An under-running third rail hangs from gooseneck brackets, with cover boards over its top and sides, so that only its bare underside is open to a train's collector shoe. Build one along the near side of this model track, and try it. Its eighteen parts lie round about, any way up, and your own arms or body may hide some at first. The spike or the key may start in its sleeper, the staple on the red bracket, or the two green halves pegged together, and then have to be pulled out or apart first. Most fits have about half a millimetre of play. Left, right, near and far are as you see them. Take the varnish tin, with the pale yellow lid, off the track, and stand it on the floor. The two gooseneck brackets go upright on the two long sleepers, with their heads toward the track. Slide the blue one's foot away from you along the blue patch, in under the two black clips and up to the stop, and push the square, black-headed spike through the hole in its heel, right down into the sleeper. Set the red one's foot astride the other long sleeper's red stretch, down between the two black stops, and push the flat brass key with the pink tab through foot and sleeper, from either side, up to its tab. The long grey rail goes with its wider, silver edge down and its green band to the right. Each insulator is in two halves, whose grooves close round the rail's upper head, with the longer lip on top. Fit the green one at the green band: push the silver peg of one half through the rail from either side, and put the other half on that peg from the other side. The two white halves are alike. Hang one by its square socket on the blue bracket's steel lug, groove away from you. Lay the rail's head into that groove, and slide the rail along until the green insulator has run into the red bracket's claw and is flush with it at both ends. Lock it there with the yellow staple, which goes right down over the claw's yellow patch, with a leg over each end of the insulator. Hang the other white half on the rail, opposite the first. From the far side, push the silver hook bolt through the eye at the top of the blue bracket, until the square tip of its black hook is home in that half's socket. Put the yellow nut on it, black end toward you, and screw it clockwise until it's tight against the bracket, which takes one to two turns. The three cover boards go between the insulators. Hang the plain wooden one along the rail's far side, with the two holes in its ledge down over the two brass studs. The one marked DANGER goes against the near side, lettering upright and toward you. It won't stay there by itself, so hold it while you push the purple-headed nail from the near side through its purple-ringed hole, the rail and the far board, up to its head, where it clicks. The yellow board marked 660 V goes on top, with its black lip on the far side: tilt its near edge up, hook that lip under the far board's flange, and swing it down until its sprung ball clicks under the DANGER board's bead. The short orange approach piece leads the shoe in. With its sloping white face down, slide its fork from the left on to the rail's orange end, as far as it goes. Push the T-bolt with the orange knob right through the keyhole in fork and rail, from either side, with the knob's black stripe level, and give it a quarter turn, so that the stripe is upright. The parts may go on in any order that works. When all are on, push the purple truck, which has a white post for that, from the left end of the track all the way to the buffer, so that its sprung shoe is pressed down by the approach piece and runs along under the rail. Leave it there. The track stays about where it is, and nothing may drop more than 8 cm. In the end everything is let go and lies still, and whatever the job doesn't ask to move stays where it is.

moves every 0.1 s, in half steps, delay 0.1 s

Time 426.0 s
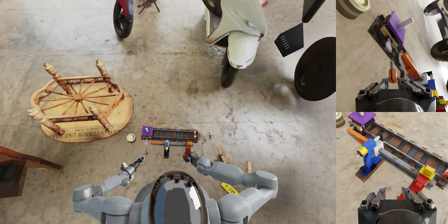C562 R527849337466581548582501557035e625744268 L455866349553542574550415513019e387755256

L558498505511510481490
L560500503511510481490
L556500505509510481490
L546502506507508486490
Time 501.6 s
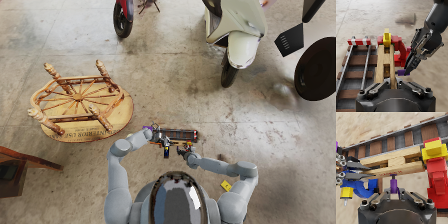C562 R514865353465579550590544493016e608752283 L514858361573568494492500400011e427738313

R507494524 L502500498
R507494526 L504500498
R507494520 L502500498
R507494522 L498502500
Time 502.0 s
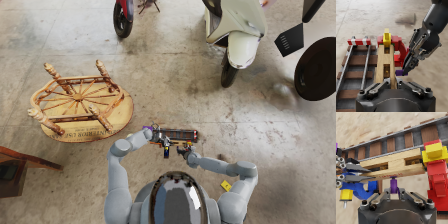C562 R515865354465579550590544493016e608752283 L514858361573568494492499400011e427738313

R507494524 L496502500
R507494526 L494502502
R507492528 L498500500
R510492530 L500500500
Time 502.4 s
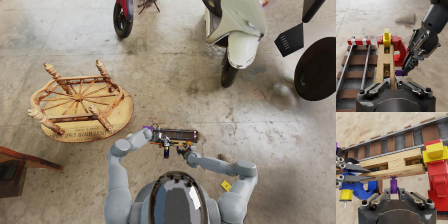C562 R514865354465580549590544493016e608753284 L514858361573568494492499400011e427738313

R509492528 L504500498
R509490528 L506498498
R507492522 L502498500e496508494
R505494516 L500500500e496510492
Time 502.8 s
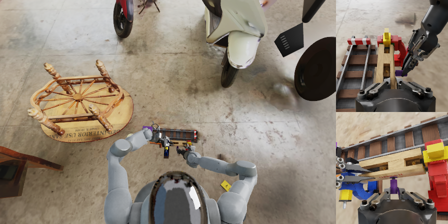C562 R514865355465580549590544493015e608753284 L514858361573569494492499400011e427738313

R505494516
R505496512
R502498506
R502498504
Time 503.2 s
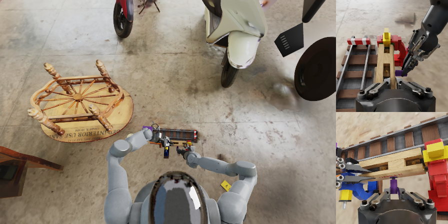C562 R514866355465579550590544492015e607753284 L514858361573568494492499400011e426739312

R502496506
R502496506
R502498506e502506492
R502498506e502506492
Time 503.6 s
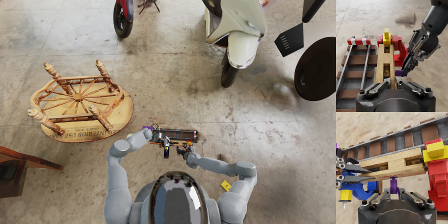C562 R514866355466579551590544492015e607753283 L514858361573568494492499400011e426739312

R502496506
R502496506
R502496506
R502496506
R502498504 L498500502
R504498504 L496500502
R504496508
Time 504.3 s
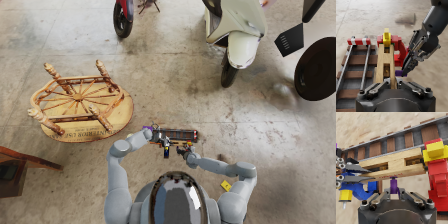C562 R514866355466579551590544492015e607754282 L514858361573568494492499400011e426739312

R507494512 L500500502
R509494516 L502500502
R509492518 L502498502
R509492520 L498500502
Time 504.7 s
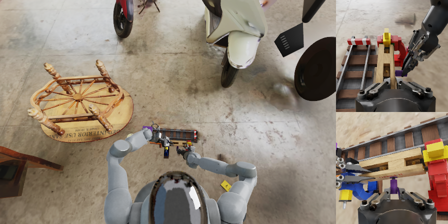C562 R514865355465579550590544493015e608754283 L514858361573568494492499400010e426739312

R511490521 L496500504
R509492522 L494502504
R509492522 L492502504
R509492524 L496500504
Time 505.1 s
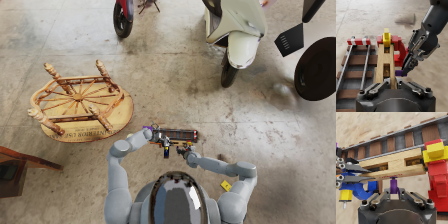C562 R514865355465580550590544493015e608753283 L514858361573568493492499400010e426739312

R509492526 L498500502
R509494528 L500500502
R509494528 L502498502
R509492526 L500500502
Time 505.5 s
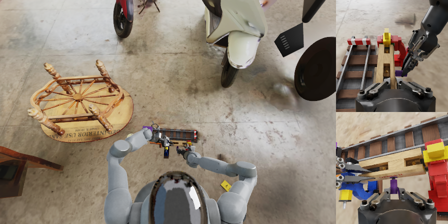C562 R514866355465580549590544493016e607753283 L514858361573568493492499400010e426739312

R500500500500500500490 L500500500
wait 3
R502498504 L498500500
R504496506 L496502502
R505494510 L498500502
R507492514 L500500502
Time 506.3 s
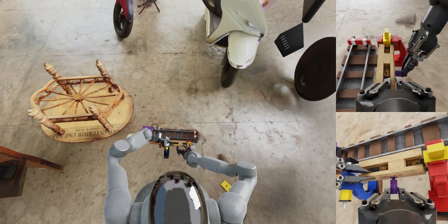C562 R514866355465580549590544493016e608753283 L514858361573568494492499400010e426739312

R509492516
R509490520 L502500500
R509490522 L498500502
R509490524 L494500504
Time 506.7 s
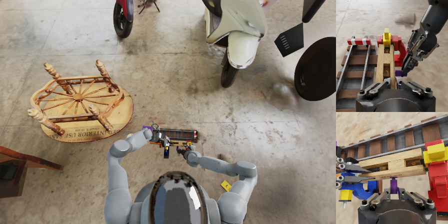C562 R514866355464580548590544493016e608753283 L514858361573568494492499400010e426739312

R509488526 L492502504
R511488525 L492502504
R511488527 L494502504
R511488527 L498500502
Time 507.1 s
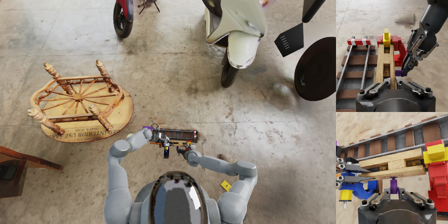C562 R514865355464581547590544493016e608753283 L514858361573568493492499400010e426739312

R512488529 L500500502
R512488529 L502500502
R509490528506504500490 L498500502
R509492526506504500490 L494500502
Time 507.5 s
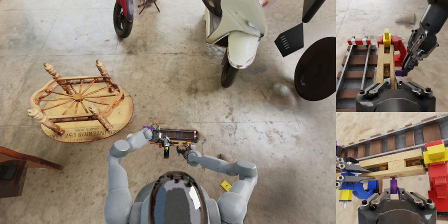C562 R514865355464581547590544493016e608753284 L514858361573568494492499400010e426740312

R507492526506504500490 L494502502
R507494528 L492502504e496510492
R507494526 L494502502e496510492
R509492526 L498500502
R507494520
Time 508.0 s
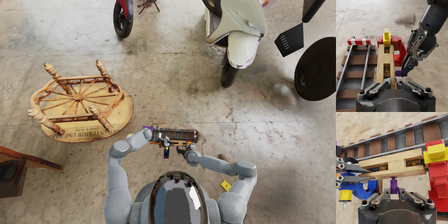C562 R514866355464581547590544493016e607753283 L514858361573568493492499400010e426740311

R505496516
R505496514
R503498510
R502500504
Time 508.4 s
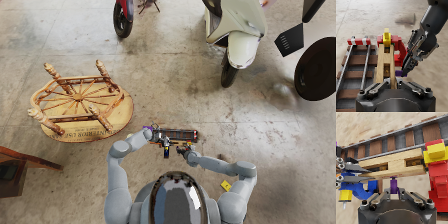C562 R514866355464580548590544493016e607753283 L514858361573568493492499400010e426740311

R500500504
R502500504
R502500504
R502500504
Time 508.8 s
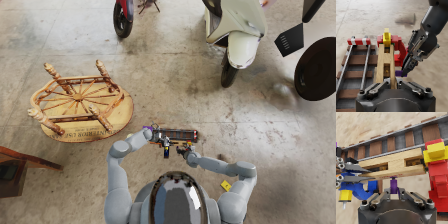C562 R514866355465580549590544493016e607753283 L514858361573568493492499400010e425740311

R502500504
R502500504
R502500504
R502500504
R502500504
R502498504498498500490 L500500500
R502498504494498500490 L502500500
R502496504492496500490 L502498498
R504496504494496500490 L504498498
R504496506494498500490 L504500498
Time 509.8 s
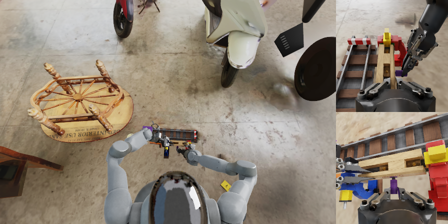C562 R514865355463582544590544493016e607752284 L514858361573568494492499400010e425740311

R502496506494498500490 L504500498
R502498504
R502498504
R502498504
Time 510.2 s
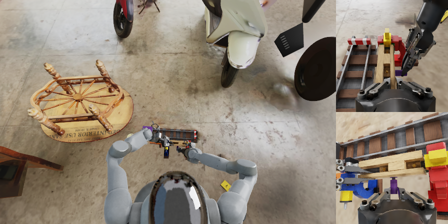C562 R514865355463583541590544493016e608751285 L514858361573568494492499400010e425740311

R502498504
R502498504
R502498504
R502498504
hold
R502498508
R505498512
R505498510
R505498510
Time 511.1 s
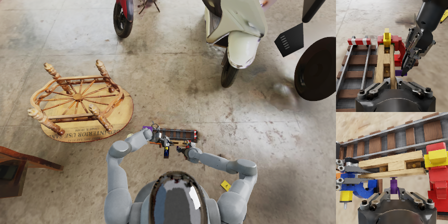C562 R514865355462583540590544493016e608751285 L514858361573568494492499400010e425740311

R505498510
R505498510
R505498510
R505498510
R505498510
R505498510
R505496514
R507494518
R507494518
R507496518
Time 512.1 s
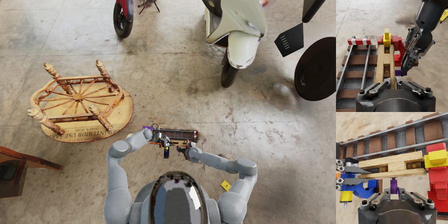C562 R514865355462584540590544493016e608751286 L514858361573568494492499400010e425740311

R507496518
R507496516
R507494516
R507494516
R507496516
R507496516
R507494520
R509492524
R509492524
R509494524
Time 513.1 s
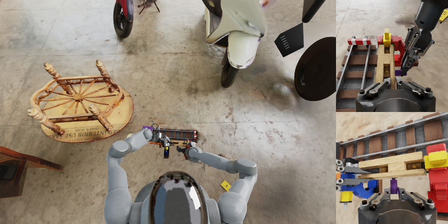C562 R514865355462584539590544493016e607751286 L514858361573568494492499400010e425740312

R509494524
R509492524
R509492522
R509492522
R507492522
R507492522
R507492524
R507494526
R507494526
R509492524
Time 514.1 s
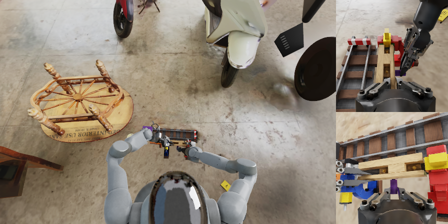C562 R514865356462584539590544493016e607751286 L514858361573568494492499400010e425740312

R509492522
R507492520
R507492520
R507492520
R507492520
R507492520
R507494516
R505496512
R504498508
R502498506
R502500502
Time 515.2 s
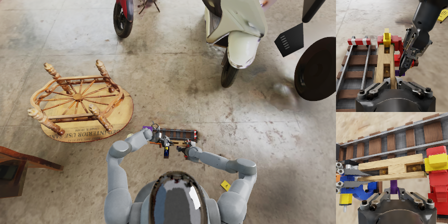C562 R514865356462583540590544493016e607751286 L514858361573568494492499400010e425740312

R500502498
R500500500502500500514 L500500500500500500514
R500500500500500500508 L500500500500500500508
R500500498500500500506 L500500500500500500506
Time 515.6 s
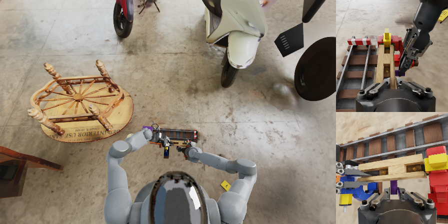C562 R515864358463583542590544493023e607751286 L514858361573568494492499400018e425740312

R497508486
R497510484
R497510484
R497510482
R497510482
R497510482
R497510482
R497510482
R497510482
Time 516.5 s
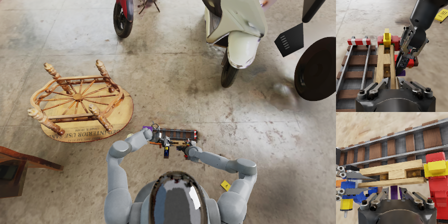C562 R515864358463583542590544493023e607751286 L514858361573568494492499400018e425740312

R497506486
R498504492
R498502496
R498502496
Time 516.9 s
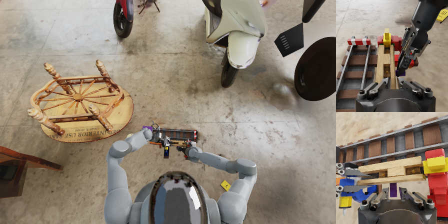C562 R515865357463583542590544493023e607751286 L514858361573568494492499400018e425740312

R498502494
R498502494
R498502496
R498502496
R498502496
R498502496
R498502496
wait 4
R509474485498500502500 L484484501
R521450473498500504500 L470470502
R530436470500500506500 L460464506
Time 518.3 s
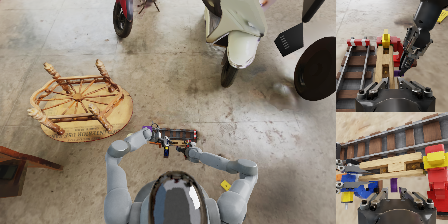C562 R516861353461583540589545493023e611749284 L511855361573568494492499400018e422738312

R523454485 L478476501
R525460479498498506500 L480476497
R528454468497494510500 L472470495
R540448462495494510500 L458464502
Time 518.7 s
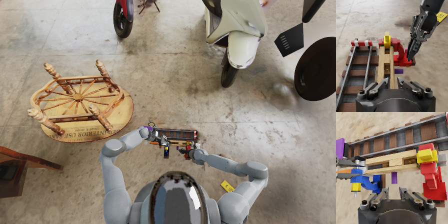C562 R520852347456581538587550495023e619743279 L506849361573568494492499400018e416733311

R531466478e534478466 L476478501
R537480480498494498540e526482469 L496492498
R548486467496490494540 L502500494
R564486463496488492539
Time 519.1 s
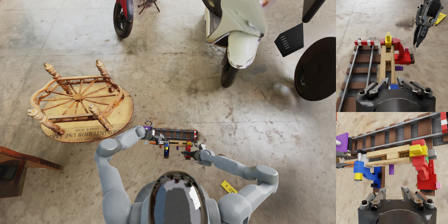C562 R528848340454583532587550497052e626738273 L503846362573568494492499400018e412730311

R545490478498492494520
R545496476498490492509
R552498467495486490500
R568500462495486488500
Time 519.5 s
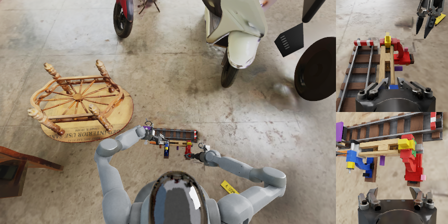C562 R537847333456586525589545504072e631732269 L503846362573568494492499400018e412730311

R547498477498490492500
R545500476497490490500
R552500469495486488500
R566504462495484486500
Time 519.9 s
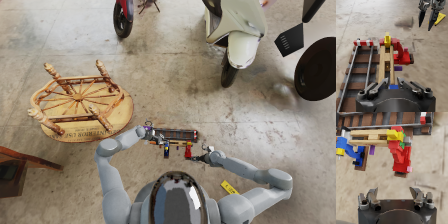C562 R545847327459589520591540510072e634728267 L503846361573568494492499400018e412730311

R547502477497490490500
R543502476495490490500
R552504469495484486500
R566506464495484484500
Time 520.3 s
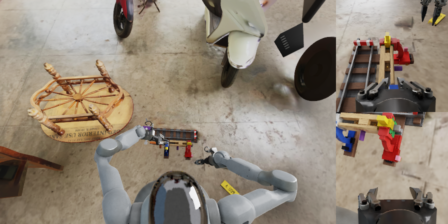C562 R557849319466594512593531520072e636723265 L503846361573568494492499400018e412730311

R543502476497490490500
R543502478497490490500e506474502
R552506469495484488500e506472504
R568510458493482484500
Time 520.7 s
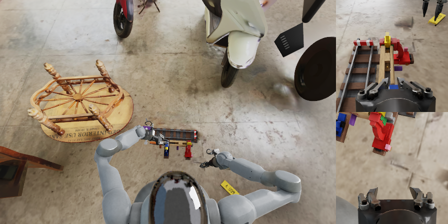C562 R567850313473596506593524529072e638720263 L503846361573568494492499400018e412730311

R546508470495490490500
R545506478497490490500
R557508471495484488500
R564508463493484486500e505470510
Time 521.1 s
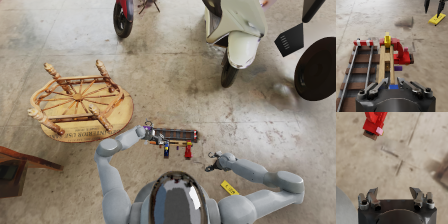C562 R577852306481598500591518538072e639716263 L503846361573568494492499400018e412730311

R547506475495490490500
R544510468495490490500
R556512463493486488500
R566512458491484488500
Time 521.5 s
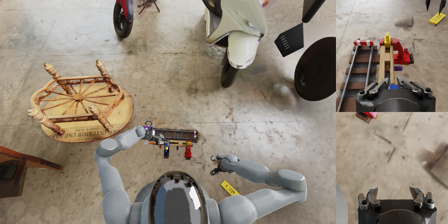C562 R587854300488599495588513545072e639712265 L503846361573568494492499400018e412730311

R547510472496488492500
R544512468494490492500
R552514465493486490500e497486514
R562516461491484490500
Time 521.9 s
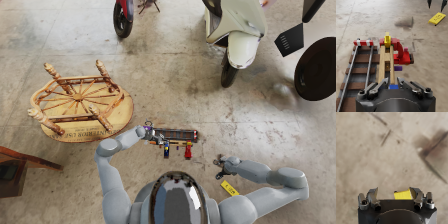C562 R597857293496599490584509553072e639709266 L503846361573568494492499400018e412730311

R540512470494490494500
R543514474494490494500
R550518467492486494500e491490524
R558520461490486495500e488488533
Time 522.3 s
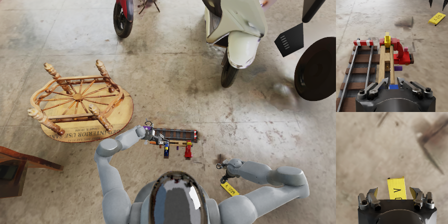C562 R606860285500599484579510560072e638708269 L503846361573568494492499400018e412730311

R543514472492490494500
R533514474492492498500
R525516481492492502500
R529516480494494500500e482496539
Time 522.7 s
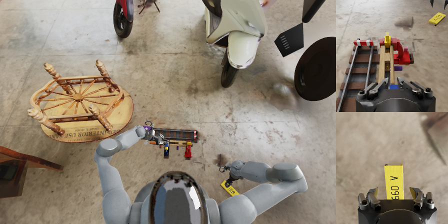C562 R613863279502597477575514565072e636707274 L503846361573568494492499400018e412730311

R523512485494496500500e480492543
R521508487494494498500
R518508491
R512508493498496500500
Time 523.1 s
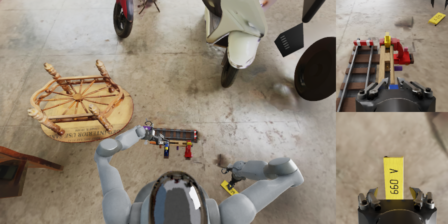C562 R616865276503597474573516566072e633707280 L503846361573568494492499400018e412730311

R512508491e482496533
R512506495498498500500e478494539
R516504493496496500500
R510504495
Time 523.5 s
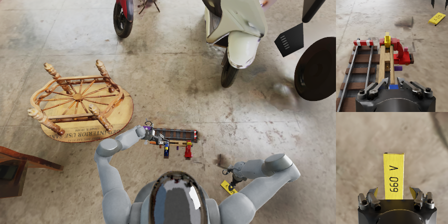C562 R618866274502596472572518567072e631707284 L503846361573568494492499400018e412730311

R506502502
Re491498513
Re493498512
R502500504
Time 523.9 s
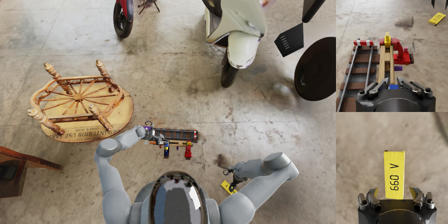C562 R619866273502596471572519567072e630707285 L503846361573568494492499400018e412730311

R502500504
R500500506
R500500506
R500500504
R500500504
R500500504
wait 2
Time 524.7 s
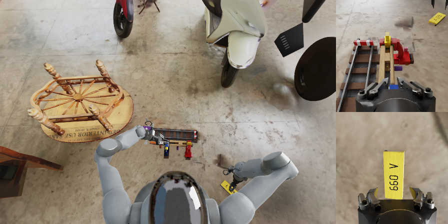C562 R619866274502596472572518567072e629708286 L503846361573568494492499400018e412730311

hold
R496526502
R492546500
R490548501500498498500
R492538504
R492530500
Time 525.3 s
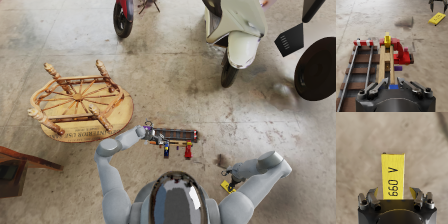C562 R618875273503596472572517568072e626714289 L503846361573568494492499400018e412730311

R498524498e481522517
R498520496e481518517
R502518494
R502516492
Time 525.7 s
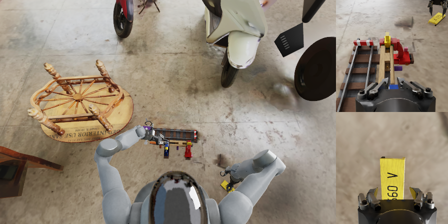C562 R617879273503596472572517568072e623718291 L503846361573568494492499400018e412730311

R502514494
R498512496
R496510496
R496508498
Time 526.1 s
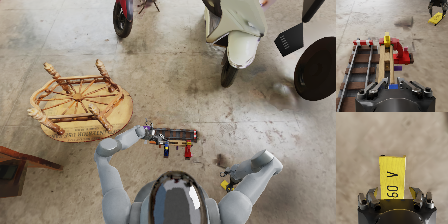C562 R618881272504596472572517568072e622720292 L503846361573568494492499400018e412730311

R498506498500500500460
R498502498500500500460
R496500498500500500460
R496500500500500500460
